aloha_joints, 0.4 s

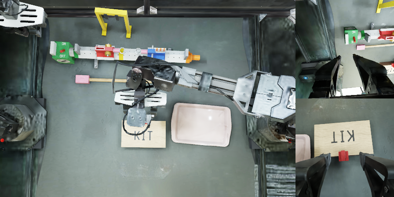R joints -17 32 -20 34 88 -105, 18 16 125, -58 0 -82, 8 100 -5, 46. L joints 63 -11 13 0 87 -25, 261 337 224, 0 -1 -100, -5 -100 1, 27. Camera -1 4 897, 10 -1 -99, 0 -100 1
[1.107, -0.187, 0.232, -0.003, 1.517, -0.433, 0.46, -0.303, 0.567, -0.358, 0.591, 1.538, -1.834, 0.77]

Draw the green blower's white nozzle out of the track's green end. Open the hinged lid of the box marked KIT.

[1.107, -0.188, 0.232, -0.003, 1.517, -0.433, 0.45, -0.308, 0.586, -0.404, 0.640, 1.597, -1.894, 0.77]
